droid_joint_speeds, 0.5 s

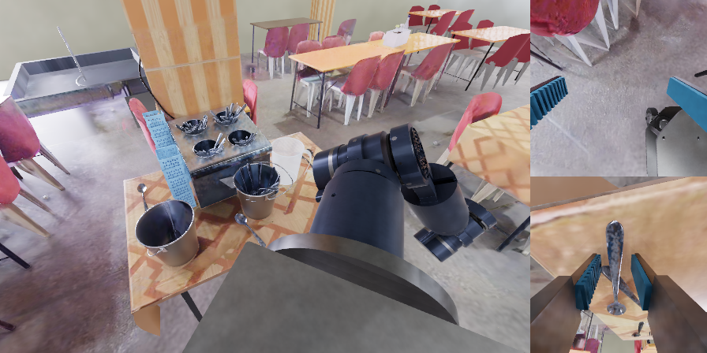R joints 53 -69 142 82 44 -54 -5, 17 -865 16, 24 -28 -93, 76 65 0, 29. L joints -44 -90 115 -142 26 67 -16, 334 420 35, 53 0 -85, 0 -100 0, 92. Torso joints 555. Base. Head -67 42. Camera 104 -71 765, 31 -67 -67, -91 -41 -1

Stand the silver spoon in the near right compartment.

[0.00, 0.00, 0.00, 0.00, 0.00, 0.00, 0.00, 0.82, 0.00, 0.00, 0.00, 0.00, 0.00, 0.00, 0.00, 0.00, 0.000, 0.000, 0.000, 0.000, 0.00, 0.00]
